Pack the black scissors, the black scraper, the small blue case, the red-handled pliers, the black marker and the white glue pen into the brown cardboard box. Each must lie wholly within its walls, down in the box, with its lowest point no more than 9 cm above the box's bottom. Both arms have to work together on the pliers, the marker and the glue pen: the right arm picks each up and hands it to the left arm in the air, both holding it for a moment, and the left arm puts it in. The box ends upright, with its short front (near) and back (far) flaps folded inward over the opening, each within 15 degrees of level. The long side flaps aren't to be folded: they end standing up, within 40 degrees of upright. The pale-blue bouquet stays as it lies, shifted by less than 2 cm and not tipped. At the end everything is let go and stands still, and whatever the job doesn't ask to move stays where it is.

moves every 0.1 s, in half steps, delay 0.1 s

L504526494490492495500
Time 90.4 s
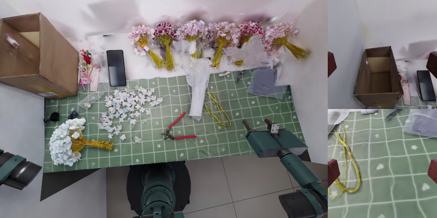C579 R597642268493565575600503506087e616619146 L392558288491535593600503509086e392605234

L505550488483484493500
L511580483473476490500
L516604477463468485500
L520612474459466483500
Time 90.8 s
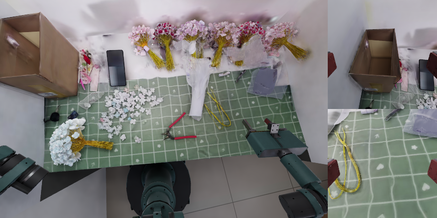C579 R597642268493565575600503506087e616619146 L396576285479555581597499526086e399608232

L520614474459466483500
L520610476461468485500
L520606476461470485500e565526461
L512576481473476488500e557518468
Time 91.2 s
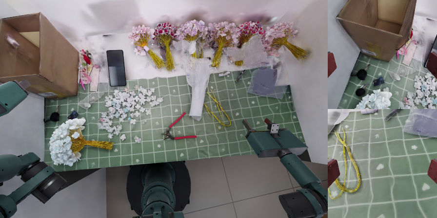C579 R597642268493565575600503506087e616619146 L401600280471579554588499548086e411613227

L507552487483484493500
L500524494490492495500
L496504498
L494498498
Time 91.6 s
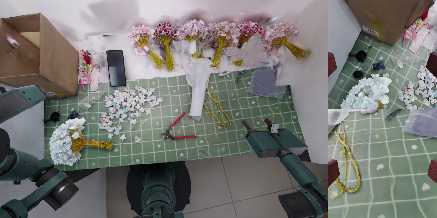C579 R597642268493565575600503506087e616619146 L403607278471584545584500554086e417615223

L494498500
L494500500
L494498500
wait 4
L500526500491496493473
L498550502481494484473
L498578504468490475488
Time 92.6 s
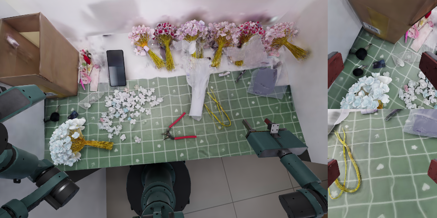C579 R597642268493565575600503506087e616619146 L402612278474589538582500557062e418615223

L498602502459488467500
L498608500457488464500
L494610498457486466500e507484511
L481600484470490475500
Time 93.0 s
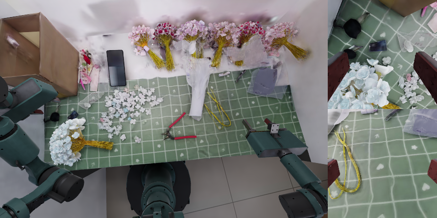C579 R597642268493565575600503506087e616619146 L400636278496600504576500565060e420614222

L472588474483496487500
L472562474491498493500
L478538478
L489518489
